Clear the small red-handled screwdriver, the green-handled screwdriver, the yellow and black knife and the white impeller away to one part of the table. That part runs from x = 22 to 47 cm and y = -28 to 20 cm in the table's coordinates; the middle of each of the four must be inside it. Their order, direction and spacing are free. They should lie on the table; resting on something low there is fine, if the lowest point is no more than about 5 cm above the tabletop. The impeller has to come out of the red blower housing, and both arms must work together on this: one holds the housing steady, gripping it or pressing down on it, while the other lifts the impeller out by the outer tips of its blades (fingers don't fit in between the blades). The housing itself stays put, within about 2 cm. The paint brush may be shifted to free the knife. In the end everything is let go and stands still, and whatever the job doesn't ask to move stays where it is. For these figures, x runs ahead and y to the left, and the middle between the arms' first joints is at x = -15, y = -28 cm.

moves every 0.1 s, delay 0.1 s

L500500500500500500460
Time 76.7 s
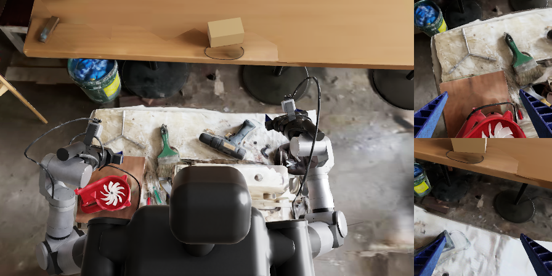C571 R577818392479561577596497529104e592767274 L417790342513584553597499477103e398766256

L500500500500500500460
L500500500500500500460
L500500500500500500463
L500500500500500500475
L500500500500500500490
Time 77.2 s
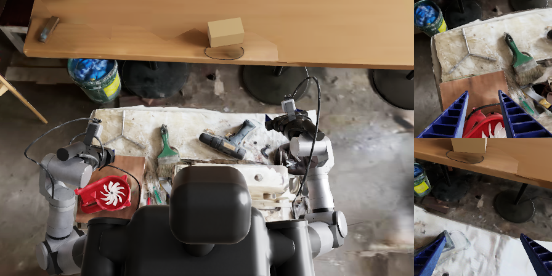C571 R577818392479561577596497529104e592767274 L417790342513584553597499477040e398766256

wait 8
L501501500e500500501
L505504500499499499500e500500502
L510509500497497498500e500500504
L515513500496496498500e500500506
L519516501495496498500e500500508
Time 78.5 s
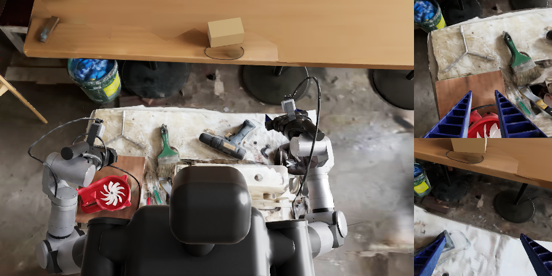C571 R577818392479561577596497529104e592767274 L419792342513585551598496481034e398766257

L523520499494495498500e501500510
L525523497493494499500e501500510
L528526494493494499500e501500510
L529528492493493499500e501500510
L529530488493492500500e501500510
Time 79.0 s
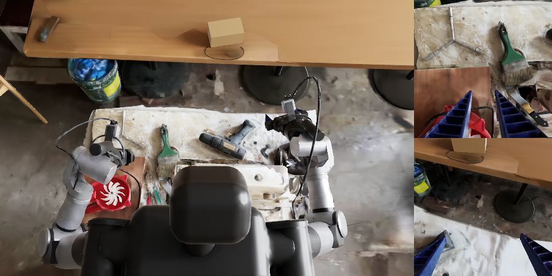C571 R577818392479561577596497529104e592767274 L431803340510590542599492494034e398766262

L529530485493492501500e501500510
L528530482494492501500e501500510
L525530480495492501500e501499509
L522531477495492502500e501499508
L519530475496493503500e501499509
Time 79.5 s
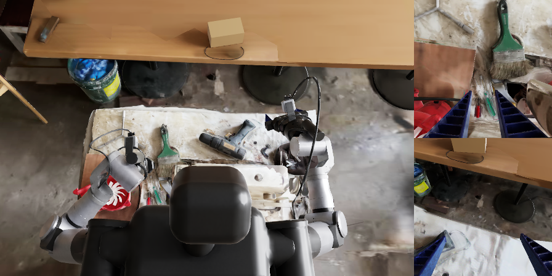C571 R577818392479561577596497529104e592767274 L445819332503594534599493513034e399766266

L517527474497494503500e500499508
L513526473498494503500e500498507
L510524473499494503500e500498506
L507522473499494503500e500498505
L505519475500495502500e500498505
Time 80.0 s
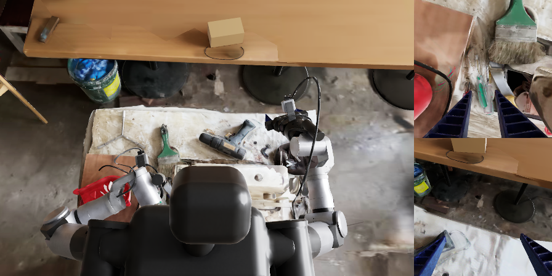C571 R577818392479561577596497529104e592767274 L452832319493595530596498527034e399765270

L503516478500496502500e499498504
L501514481500497502500e499498503
L500510485e499498502
L499508488500499501500e498498501
L500504493e499499501
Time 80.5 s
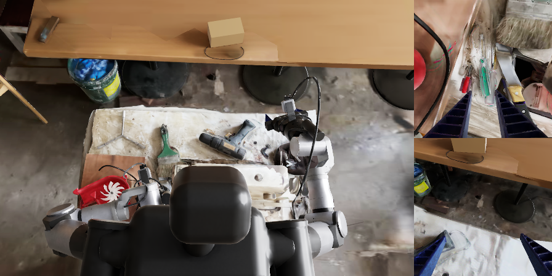C571 R577818392479561577596497529104e592767274 L453839309489595530594500533034e399765272

L500502498e500500501
hold
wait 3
L501503499
L501505498
L503509495
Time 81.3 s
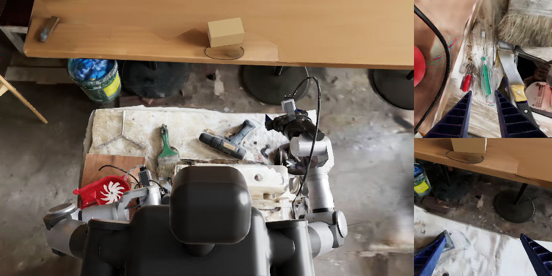C571 R577818392479561577596497529104e592767274 L453840308488594531594501533034e399765272

L503511495
L503512494
L503512494
L503512494
L503512494
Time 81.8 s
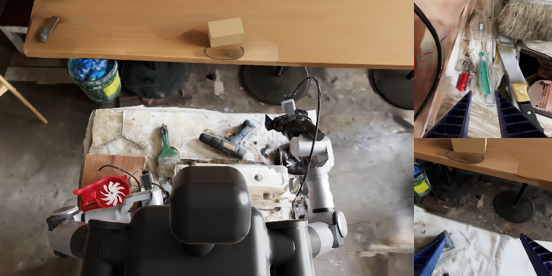C571 R577818392479561577596497529104e592767274 L454845307488594531594501533034e400766270

L503512494
L504512494
L503512495
L502511495
L501511496
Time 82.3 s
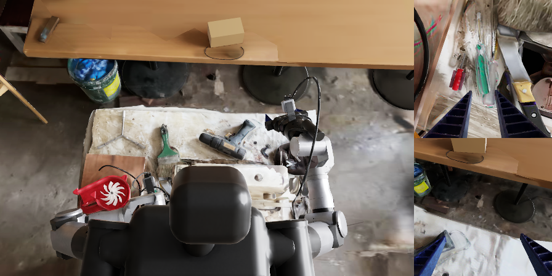C571 R577818392479561577596497529104e592767274 L456851305488594531594501533034e402768269

L501511498
L500510499
L500510498
L501508498
L501506498
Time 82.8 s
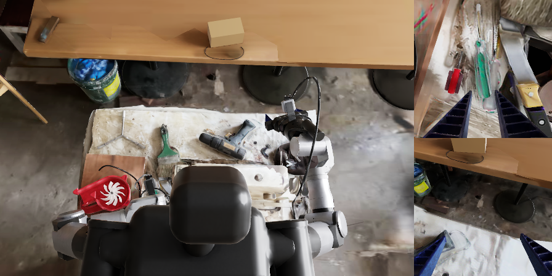C571 R577818392479561577596497529104e592767274 L456856304488595531594501533034e403769268

L501503499500499499466
L500501499500499500466
L500500499500500500480
L500500499500500500480
L500500499500500500480
L501495497
L502491495
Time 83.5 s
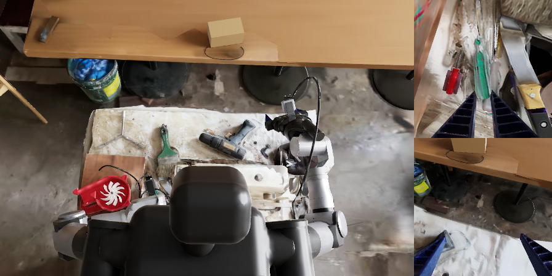C571 R577818392479561577596497529104e592767274 L456857304488594531594500534021e404769268

L502479497
L500469499
L496462516
L491461530
L487459539
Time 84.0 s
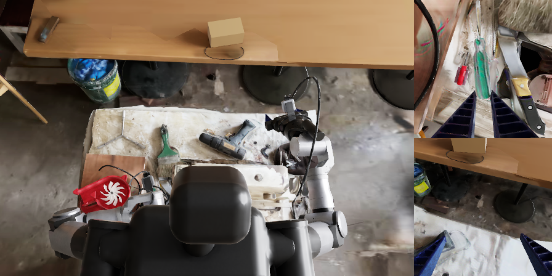C571 R577818392479561577596497529104e592767274 L455844306488595529594501534021e401766271

L488459537e487477529
L488459537e488474531
L487459538
L487459537
L487459537
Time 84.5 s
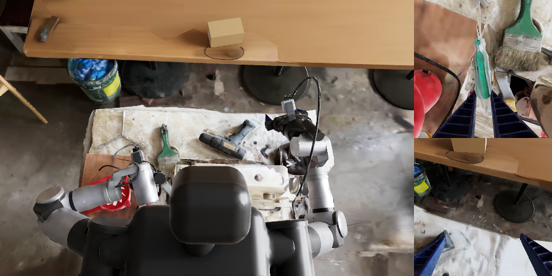C571 R577818392479561577596497529104e592767274 L448824324489595529594501534021e394755283

L493475524e495479517
L497492509e497489509
hold
hold
hold
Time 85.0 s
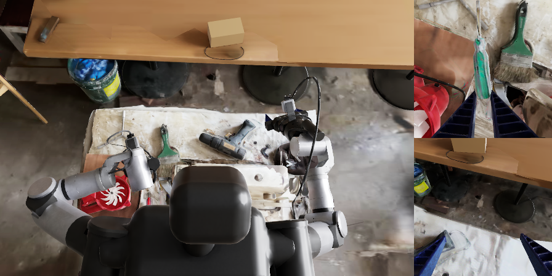C571 R577818392479561577596497529104e592767274 L445816331488594531594501534021e392748289

hold
L500501501e501500501
L499505504499500500490e501500502
L498511508497500500490e502501503
L496516513497500500490e503501504
L494520517497500500490e504501505
L491524520496500500490e505501505
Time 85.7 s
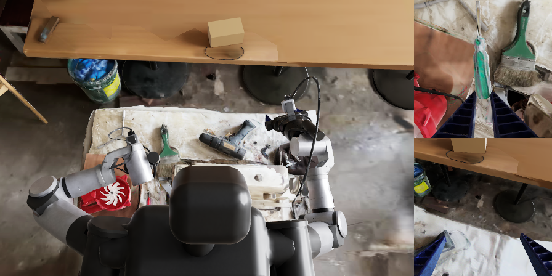C571 R577818392479561577596497529104e592767274 L444821335489596527594501533021e393748290

L489526524496499499490e505501506
L485528527497498499490e506501507
L481528529498498499490e506501507
L477529530e506501507
L472528532499497499490e507500508
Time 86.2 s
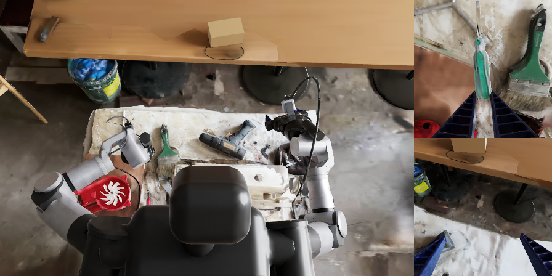C571 R577818392479561577596497529104e592767274 L437835348491597523594501534021e396749293

L468526532500497500490e507500508
L463522533502497501490e507500507
L461520530503497501490e506500507
L458516529504496501490e506500507
L457513527504496502490e507500507
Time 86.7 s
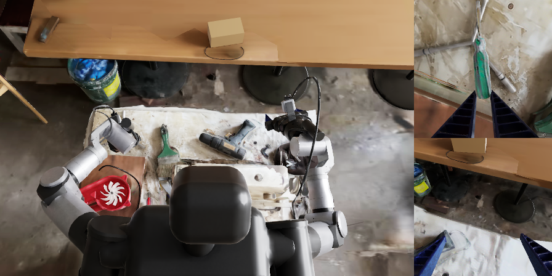C571 R577818392479561577596497529104e592767274 L420846364491596525593499537021e399749297

L458510525505497503490e507500507
L460506521505497504490e506500506
L464504517504498504490e505500505
L471502514503498503490e505500505
L478501509503498502490e503500503
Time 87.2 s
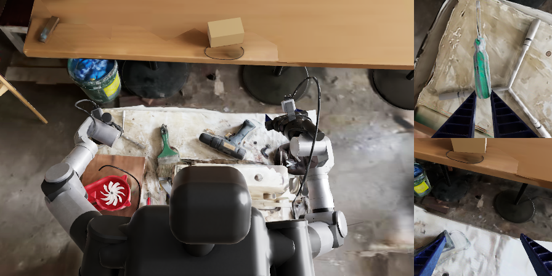C571 R577818392479561577596497529104e592767274 L400850375484593532591501541021e401748300

L487500505e501500501
L495500501e501500501
hold
hold
hold
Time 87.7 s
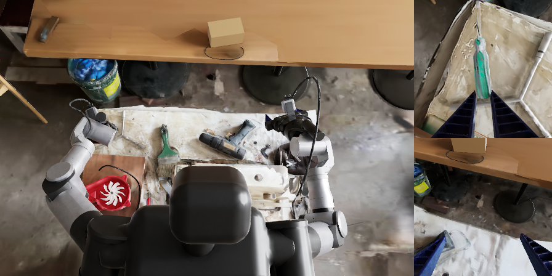C571 R577818392479561577596497529104e592767274 L395850377483592534591502542021e402748300

hold
L500503501
L500506501
L500509500
L500510499
L500511499
L500511499
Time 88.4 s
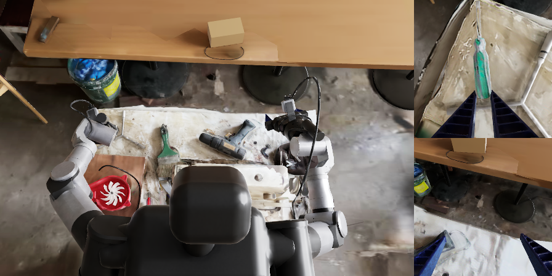C571 R577818392479561577596497529104e592767274 L395854377483592534591501542021e405750301

L499508499
L499505500
L500502500500500500514
L501501500500500500514
L500500500500500500512
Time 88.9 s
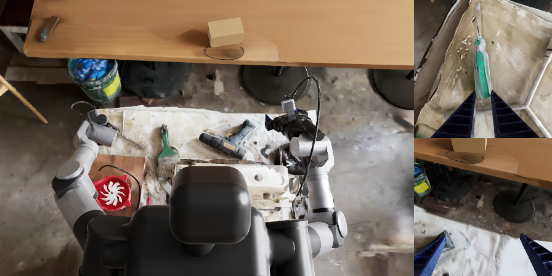C571 R577818392479561577596497529104e592767274 L395857377483592534591501542027e408752302

hold
hold
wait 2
L500496500
L500491500
L504479496
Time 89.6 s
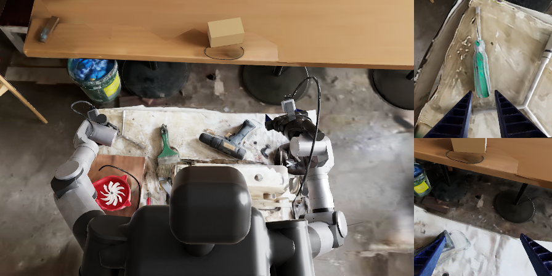C571 R577818392479561577596497529104e592767274 L395855378483592534591501542034e406751301

L509470492
L520464485
L529464478500500499500
L533464475
L532463476500500499500
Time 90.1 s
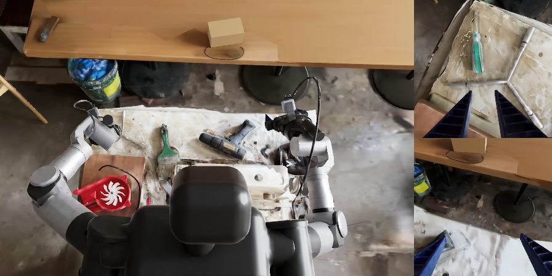C571 R577818392479561577596497529104e592767274 L402839371482592534589501545034e393742296

L531462476
L531462476501500500500
L530462476501500500505
L530462477501500499505
L530461478
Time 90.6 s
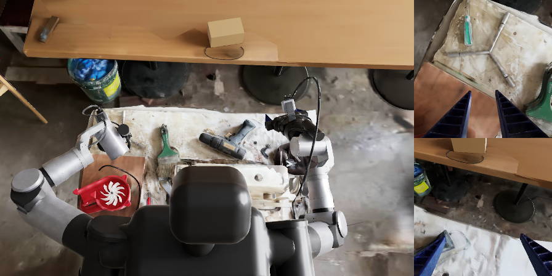C571 R577818392479561577596497529104e592767274 L417820358482592534588500547037e387733292

L530461477501500500500
L529461478501499500500
L529461478
L518477488
L508493497
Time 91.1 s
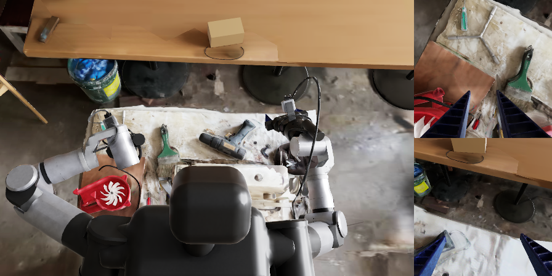C571 R577818392479561577596497529104e592767274 L431801348481592535587500549038e387728294

L500500499
hold
L503509495499500499500e500504499
L514531480497500496500e502515496
L529559456494500493500e505529493
L544576430490501489500e508540488
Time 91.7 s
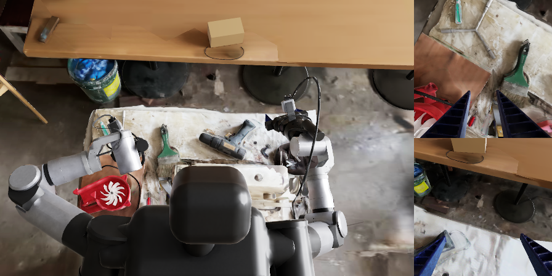C571 R577818392479561577596497529104e592767274 L436808343485593534587496549038e388732293

L555577409487502486500e509545481
L561565397486501483500e510544476
L562546395486501482500e510538475
L552527409488501485500e509529477
L534512440492500490500e506518485
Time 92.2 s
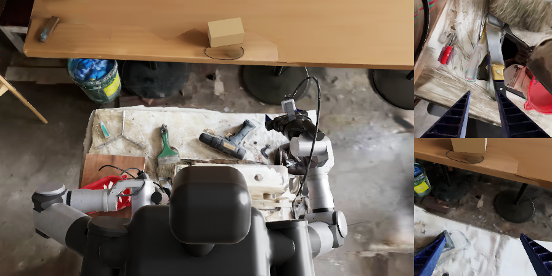C571 R577818392479561577596497529104e592767274 L465839299512598515585482550038e392751285

L514504475496500496500e502507493
L503501494
L500500500
hold
hold
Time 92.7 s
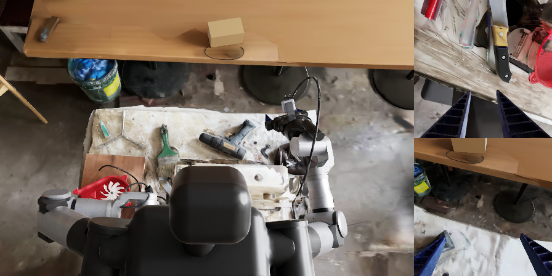C571 R577818392479561577596497529104e592767274 L471841288518598510584479551038e394755281

L502504502500498501500e506504505
L509514507500494505500e522512517
L518522514501492509500e543520531
L522523521504492512500e555518538
L518518523507493512500e554511534
L511510518506496508500e537505522
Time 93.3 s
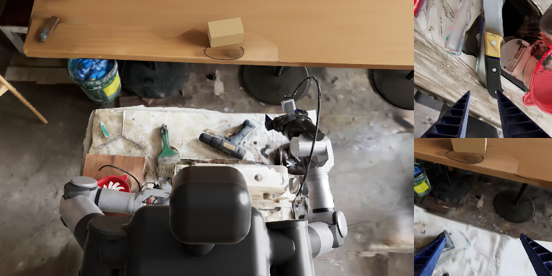C571 R577818392479561577596497529104e592767274 L479849294504599514578488561038e409762293

L503504509503499504500e515501509
L499501502
hold
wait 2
L499502502
L499503504
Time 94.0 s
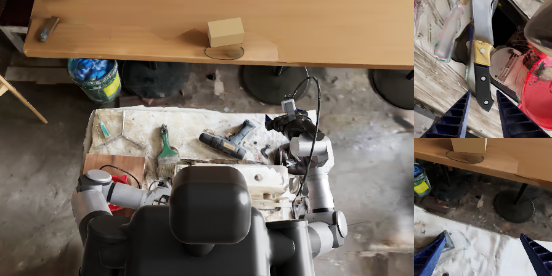C571 R577818392479561577596497529104e592767274 L480851298498598518577490563038e418763297

L499507503
L499509501
L500511499
L501511499
L500508500
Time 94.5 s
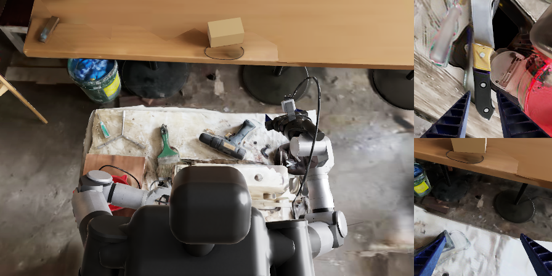C571 R577818392479561577596497529104e592767274 L480855299498598518577490563038e418764297

L499505500
L500502499500500500461
L501501499500500500461
L501501499500500500475
L500501499500500500476
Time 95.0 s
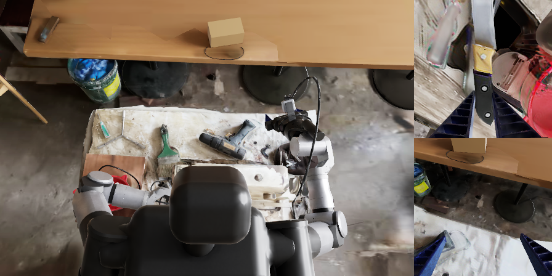C571 R577818392479561577596497529104e592767274 L480856299498598518577490563025e419764297

L500500499500500500476
L500499499500498500490
L500499498500496500490
L500493494498494499490
L500487490497493499490
L496478486496500496490
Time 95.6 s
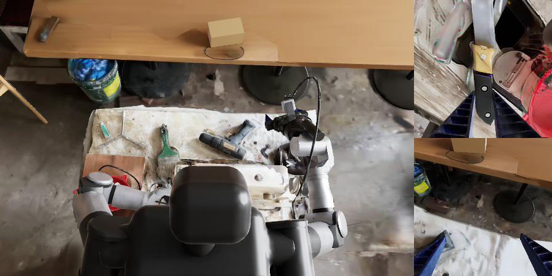C571 R577818392479561577596497529104e592767274 L480855297497599517573491568025e417764296

L493471481495508493490
L484467482495512492490
L479465483494513491490
L474464484494512491490
L476463485494512491490
